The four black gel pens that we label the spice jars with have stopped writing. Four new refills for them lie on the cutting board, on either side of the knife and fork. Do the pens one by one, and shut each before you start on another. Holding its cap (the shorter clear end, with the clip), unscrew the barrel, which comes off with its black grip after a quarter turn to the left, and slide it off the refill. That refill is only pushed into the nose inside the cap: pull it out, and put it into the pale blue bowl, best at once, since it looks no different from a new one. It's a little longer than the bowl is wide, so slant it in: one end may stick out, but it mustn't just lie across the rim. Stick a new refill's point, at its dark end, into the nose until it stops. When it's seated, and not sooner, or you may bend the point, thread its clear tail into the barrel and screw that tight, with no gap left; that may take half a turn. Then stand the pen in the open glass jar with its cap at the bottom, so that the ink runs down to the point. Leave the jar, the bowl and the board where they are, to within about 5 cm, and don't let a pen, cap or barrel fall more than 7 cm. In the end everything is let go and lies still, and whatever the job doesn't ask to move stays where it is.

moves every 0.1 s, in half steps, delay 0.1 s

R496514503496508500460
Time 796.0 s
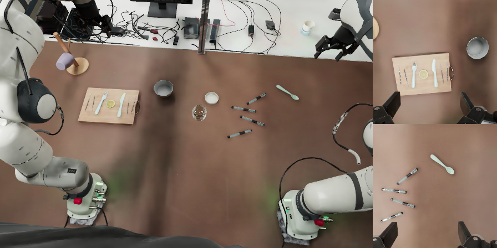C565 R655684416495600497599505491088e644624301 L408679443501600498599498485087e385627329

R490528506490514502460
R484550514486516502460
R479558519488516501460
R478560518488516501466
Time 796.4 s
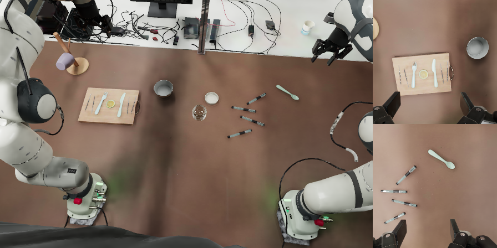C565 R653692418494599490598504481062e644626306 L408679443501600498599498485087e385627329

R477558515490516502475
R479560516489516504484
R478562518489516504494
R477562520489516504500
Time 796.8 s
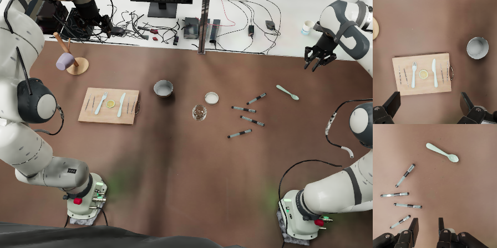C565 R649705421491598483595503469032e643629314 L408679443501600498599498485087e385627329

R478560518489516504500
R478560518489518504500
R478560518488518505500
R479562521490516506500
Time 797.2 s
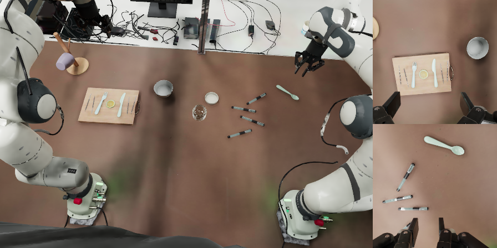C565 R644719424486596476590502457033e643635323 L408679443501600498599498485087e385627329

R479562519490516506500
R479560519490516506500
R478560518490516506500
R478560518490518506500
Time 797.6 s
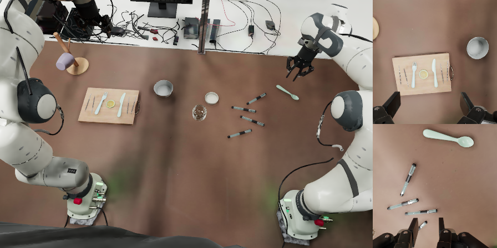C565 R640731427480594471585502447033e643641331 L408679443501600498599498485087e385627329

R478560518490518506500
R477560520492516507500
R477562520492516507500
R479562521491516509500
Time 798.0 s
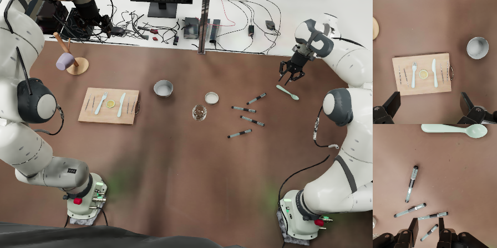C565 R636744430472590467577501437033e643649338 L408679443501600498599498485087e385627329

R479560521491516509500
R479560521491518509500
R476560517491516509500
R477560520493516510500
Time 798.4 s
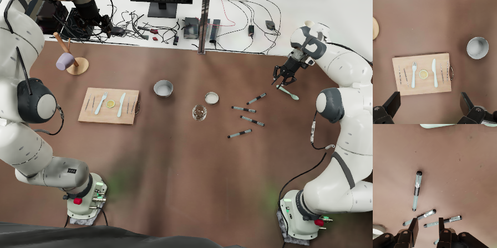C565 R631759433461585465568501427033e645660346 L408679443501600498599498485087e385627329

R479560521493518510500
R487534513496510504500
R487528512496508504500
R485526513496510504500
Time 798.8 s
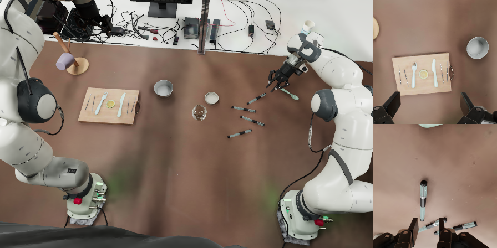C565 R628770436454581465560500420033e647669351 L408679443501600498599498485087e385627329

R486540511496510507500
R494528508498506504500
R495512506498504504500
R496508504498504504500
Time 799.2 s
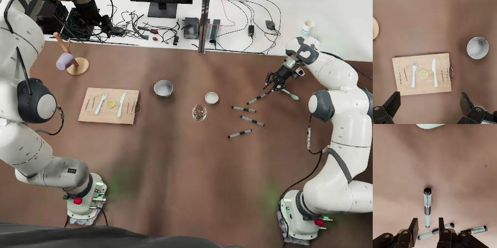C565 R626777438449579466556500417033e648674353 L408679443501600498599498485087e385627329

R496520503498506504500
R498522504498506504500
R496512504
R496510504499504502500
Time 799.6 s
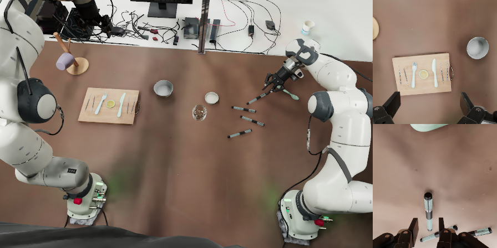C565 R625780438447578466553500415033e648676353 L408679443501600498599498485087e385627329

R496512503498504504500
R496514503
R498508504
R498500504
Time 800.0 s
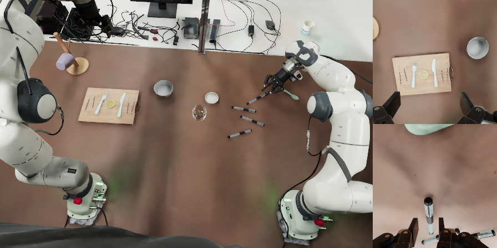C565 R625783438445577467551499414033e649678354 L408679443501600498599498485087e385627329

R498496504
R498498499
hold
R496506496 L510506494500508500460
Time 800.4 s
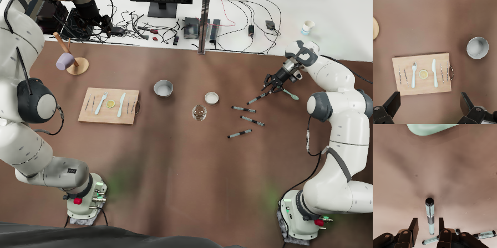C565 R625783439445577467551500414033e649679354 L408679443501600498599498485087e385627329

R492514494 L519512489500516500460
R492522494 L535522479500518500460
R494524495 L542526474502518501460
R496524498 L546532470502518501468
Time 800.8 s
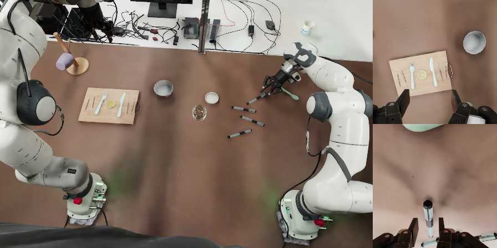C565 R623786437445576466551499414033e649679354 L413682440501600497597498474059e385627327

R497524501 L549532469502518501478
R497514501502500501468 L546534470502518501488
R499504502502500501468 L548532470502518501500
R499498502500502500471 L546532470502518501500
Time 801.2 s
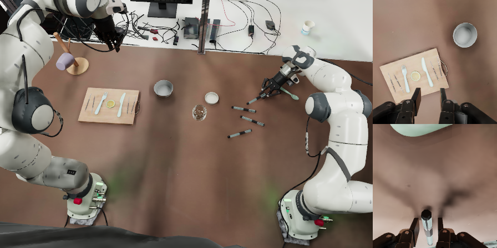C565 R623789437445576467551500414025e648681355 L424689433501600498592499461032e387625322

R499500502500502500480 L548532470500518500500
R500502500500500500487 L548532470501516498500
R500502500500500500488 L548532470501516498500
R496480498500500500488 L549532469503518499500
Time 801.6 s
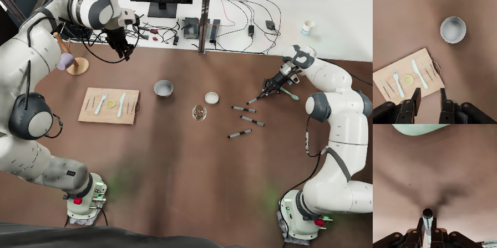C565 R623789437444576467551500414013e648680354 L434696427500600497586498450032e388624319

R492458494 L549532469502518501500
R473450478500504500490 L551532470502518501500
R457462465500508500490 L548532470500518500500
R447484458501510498490 L547530472501518498500
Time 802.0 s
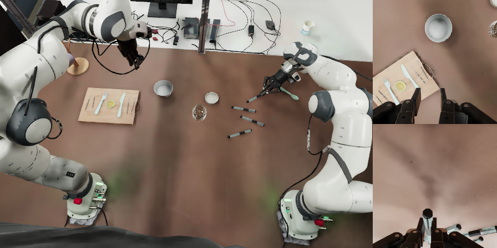C565 R620781434444576468549500413013e647672352 L445702421500600498579499438032e389624317

R447486458501512498490 L548532470501518498500
R449480459500512500490 L549532469502518501500
R452478458502510501490 L549532469502518501500
R451482460500510500490 L549532473502518501500
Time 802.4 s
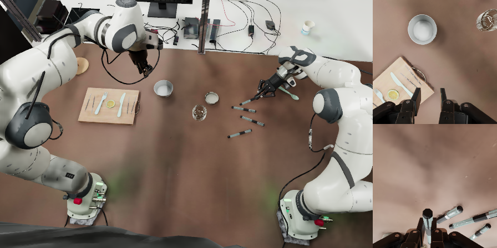C565 R609778426442576472543500410013e642659346 L455709414500600498569499428032e391624316

R448484461500512500490 L548534475501518498500
R446482460500512500490 L549534473500518500500
R449482459502510501490 L550532471500516500500
R449480459500510500490 L550530471502516501500
